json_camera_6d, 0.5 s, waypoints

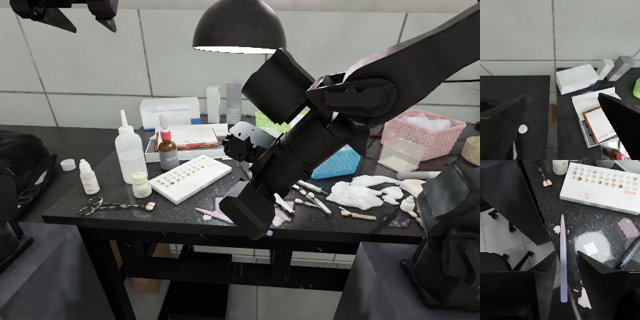R 1 70 389, -55 58 60, 41 -43 80, 25. L -313 -280 514, 6 17 98, 100 3 -7, 86. Camera 291, 1 -88 -48
{"right": {"position": [0.001, 0.070, 0.389], "rotation": [-0.726, -0.687, 0.004, 0.415, -0.434, 0.800], "gripper": 0.025}, "left": {"position": [-0.313, -0.280, 0.514], "rotation": [0.043, -0.985, 0.166, 0.997, 0.031, -0.069], "gripper": 0.086}}

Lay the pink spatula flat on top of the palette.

{"right": {"position": [-0.011, 0.090, 0.406], "rotation": [-0.732, -0.681, 0.003, 0.411, -0.438, 0.800], "gripper": 0.000}, "left": {"position": [-0.313, -0.280, 0.514], "rotation": [0.041, -0.985, 0.166, 0.997, 0.030, -0.068], "gripper": 0.086}}
